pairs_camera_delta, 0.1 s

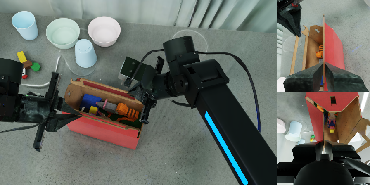R -18 2 663, -68 15 72, -27 86 -43, 3. L -147 53 617, 66 15 74, -28 96 5, 2. Camera 853, 8 -40 -91

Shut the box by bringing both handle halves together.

R: position x=-3 y=+8 z=+5 rotation rx=-2.0 ry=-0.9 rz=+0.2 grip=-3 | L: position x=+4 y=-13 z=+8 rotation rx=-5.9 ry=-1.6 rz=+0.2 grip=-2
